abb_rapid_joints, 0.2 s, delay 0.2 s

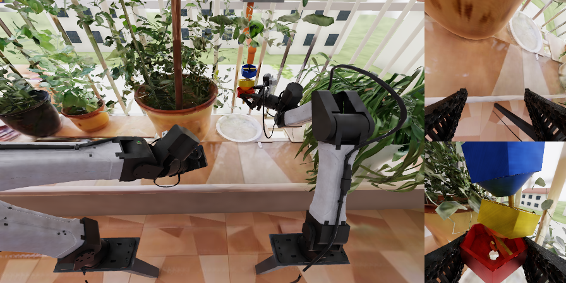R joints -2 126 77 63 -62 13, 536 -179 233, 49 87 11, 87 -49 0, 72. L joints -58 79 50 -22 -23 -61, 243 43 134, 62 -28 -73, 3 -92 39, 90. Camera -89 -15 568, 70 -2 -72, -2 -100 1
T_ROB_R: MoveAbsJ [-2.1,125.7,77.1,63.0,-62.3,13.2], vmax, fine, tool0;
T_ROB_R: g_MoveTo 71.9;
T_ROB_L: MoveAbsJ [-57.8,78.9,49.5,-22.3,-22.6,-60.5], vmax, fine, tool0;
T_ROB_L: g_MoveTo 89.6;

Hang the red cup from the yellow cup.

T_ROB_R: MoveAbsJ [-2.0,127.6,77.6,63.5,-61.9,13.1], vmax, fine, tool0;
T_ROB_R: g_MoveTo 30.8;
T_ROB_L: g_MoveTo 89.7;
